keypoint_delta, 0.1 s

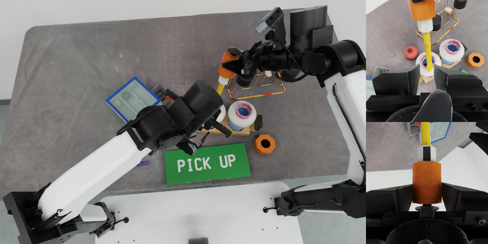R 114 468 335, -78 53 32, -58 -44 -69, 42. L 54 510 236, 37 74 57, 81 5 -59, 21. Camera 796, -1 94 35, 100 1 0

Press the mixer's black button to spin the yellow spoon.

R547488471484478498510513504 L524491515539463497577474475
